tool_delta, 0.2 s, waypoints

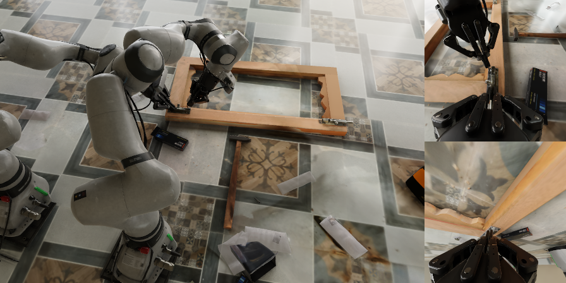R -91 1012 884, -58 77 -25, 40 0 -92, 5. L -173 1024 873, 58 81 -6, -11 0 -99, 12. Camera 1073, 0 83 56, 100 0 0

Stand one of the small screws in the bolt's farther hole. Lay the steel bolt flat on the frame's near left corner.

R505500503500501500495 L500500500500500500488
